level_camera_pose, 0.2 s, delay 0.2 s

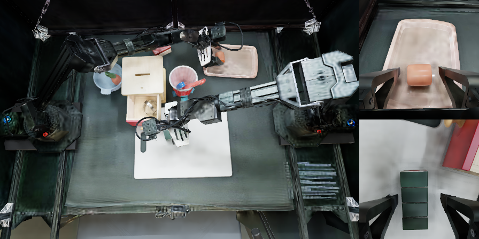R -28 755 152, -18 98 -5, -26 1 97, 62. L 159 752 465, 78 63 3, 4 0 -100, 63. Camera 793, -1 97 25, 100 1 0
R493689288482598495474501597062 L540688366578563503504500400063

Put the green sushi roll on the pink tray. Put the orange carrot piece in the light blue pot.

R494691287483598495473501596062 L540692366577564503504499400064
